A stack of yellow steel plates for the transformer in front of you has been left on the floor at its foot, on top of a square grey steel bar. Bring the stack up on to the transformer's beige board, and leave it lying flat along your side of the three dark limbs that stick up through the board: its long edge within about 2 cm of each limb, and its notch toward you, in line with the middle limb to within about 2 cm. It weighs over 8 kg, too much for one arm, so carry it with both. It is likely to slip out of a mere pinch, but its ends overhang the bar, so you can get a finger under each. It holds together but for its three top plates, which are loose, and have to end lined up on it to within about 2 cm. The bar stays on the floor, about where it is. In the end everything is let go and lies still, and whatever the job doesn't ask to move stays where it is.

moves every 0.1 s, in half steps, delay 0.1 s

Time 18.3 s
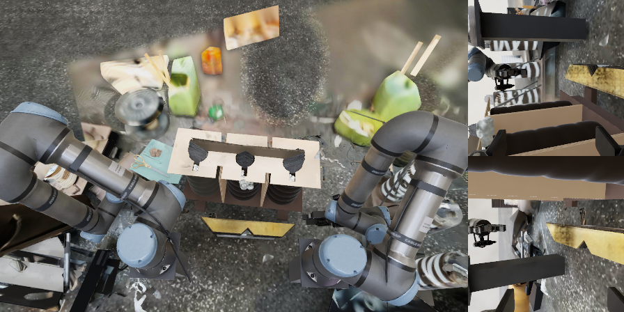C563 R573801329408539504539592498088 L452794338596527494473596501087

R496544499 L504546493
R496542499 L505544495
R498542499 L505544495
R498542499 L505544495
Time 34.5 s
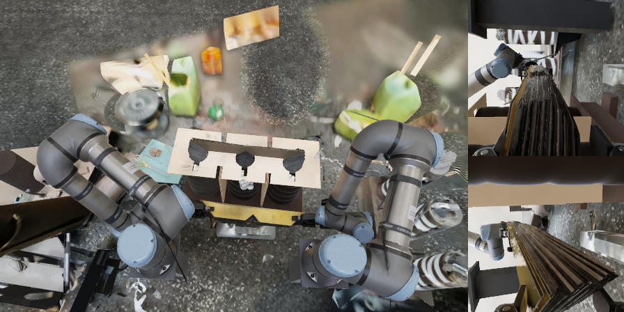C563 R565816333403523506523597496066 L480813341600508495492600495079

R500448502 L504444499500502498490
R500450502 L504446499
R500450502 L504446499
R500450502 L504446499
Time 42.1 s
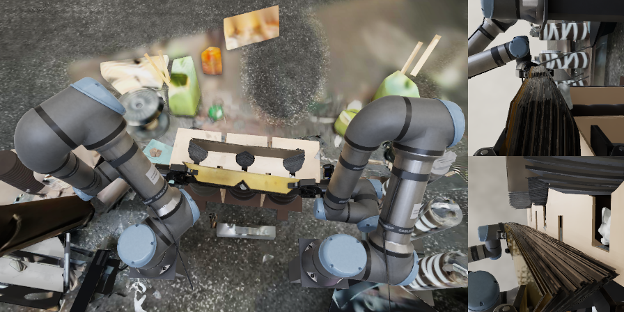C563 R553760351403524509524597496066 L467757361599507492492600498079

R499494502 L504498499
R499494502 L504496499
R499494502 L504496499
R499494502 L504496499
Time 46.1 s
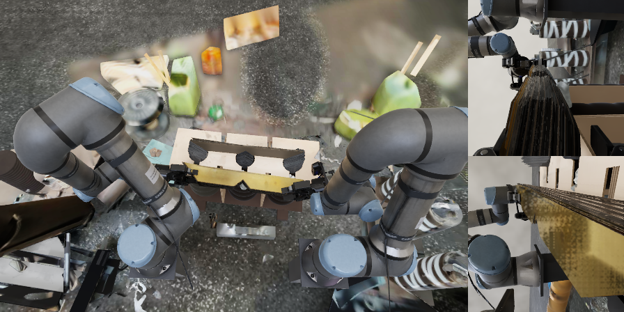C563 R543750341403523489523597501088 L467758361600507494493600497079

R503496530502508500500 L504496499500494500490
R503498530502508500500 L504496499500494500490
R503498528502508500500 L504494499500494500490
R505498528502508501500 L502494501500494498490
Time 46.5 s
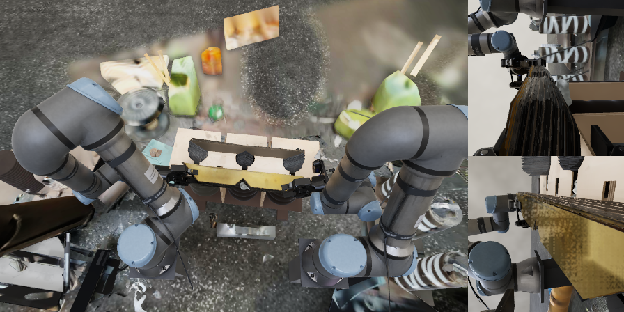C563 R544750344403523492523597500088 L468758361600508497492600497079

R504498524502506501500 L502494501500494498490
R504498524502506501500 L502496501498494499490
R503498522 L502496501498494499490
R503498520 L504496501
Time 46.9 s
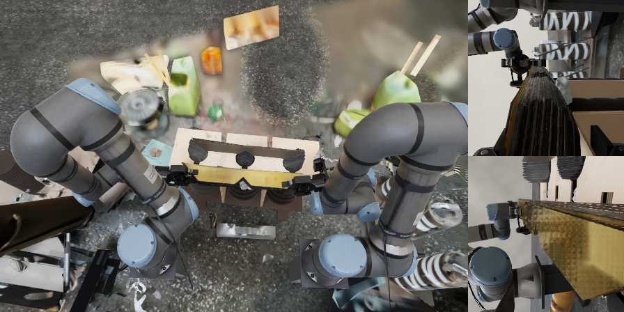C563 R544750347403522494522597500088 L468758362600507500493600497079

R502498518502504500500 L504496499
R502498516 L504496499500496500490
R502500516502504500500 L504494499
R501500514 L502494500
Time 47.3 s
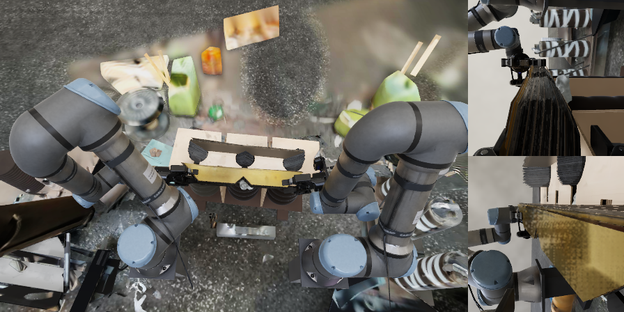C563 R544750348403522496522597500088 L468758362600507501493600497079

R501500514 L502494500500496500490
R501500512502504500500 L502496500
R501498512 L502496500
R501498512 L502496500
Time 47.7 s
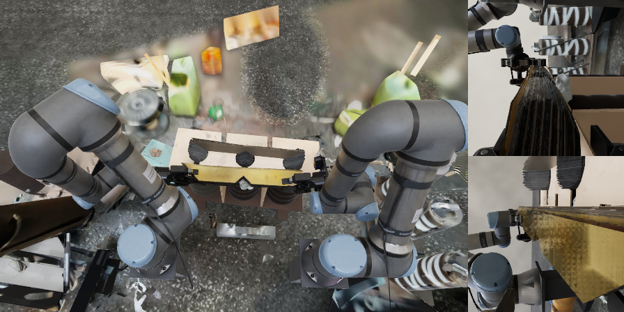C563 R544750350403522497522597500088 L468757362600508502492600497079

R501498512 L502496500
R501500512500504500500 L502496500500498498490
R501500512 L502496500
R503500512 L502496500500496498490
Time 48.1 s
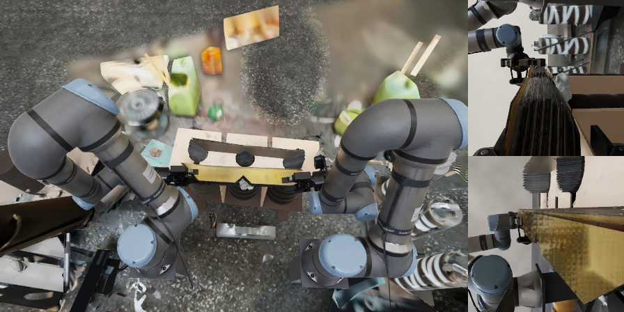C563 R544750351403522498522597499088 L468758362600508503492600497079

R503500512 L504496499
R503500512 L504496499
R502500510 L504496501
R501500506 L504496499
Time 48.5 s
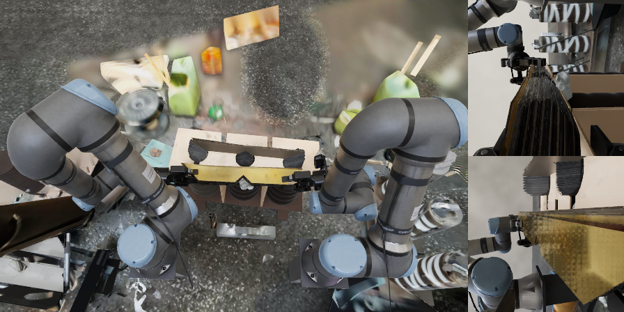C563 R544750352403522498522597499088 L468758362600507504493600497079

R501500506 L504496499
L504496499
L504496499
L504496499
L504496499
L504496499
L504496499
L503496497
L503496497
L503496497
L503496497
L503496497498500499514
L503496497498500499508
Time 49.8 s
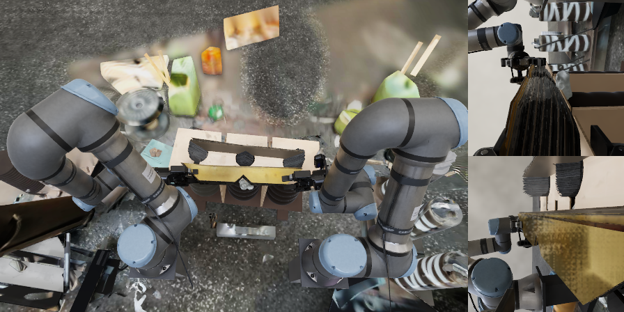C563 R544750352403522498522597499088 L468758362600507505493600497079

L503498495498500499508
L502494493498500500508
L505494486500500502508
L507494478
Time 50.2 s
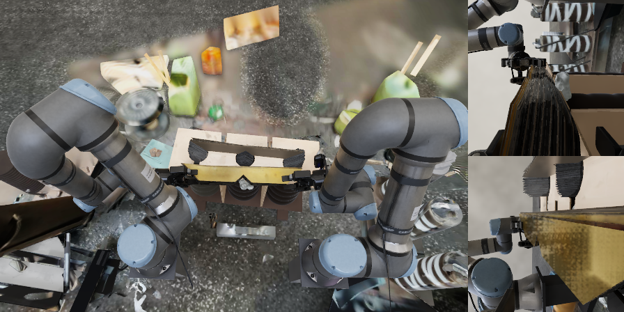C563 R544750352403522499522597499088 L468758362600507505493600496087

L509496471
L510498467
L512500464
L514500464
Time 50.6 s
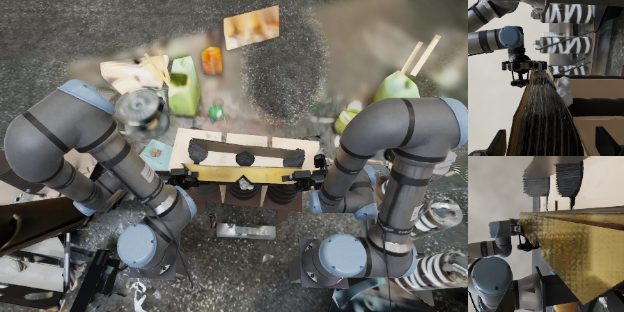C563 R544750352403522499522597499088 L469757358600507505493600496087

L514500464
L514500464
L514496464
L512494466
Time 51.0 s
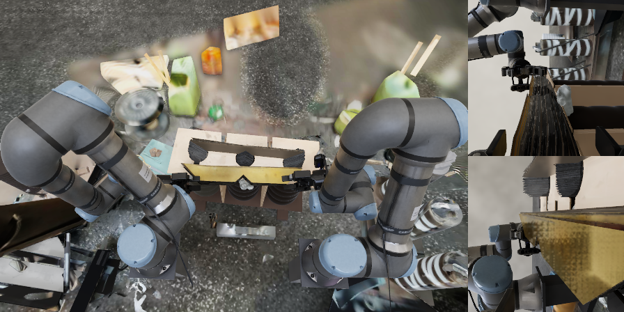C563 R544750352403522499522597499088 L471757353600507505493600496087

L512484474
L510476483
L510470491
L510464498
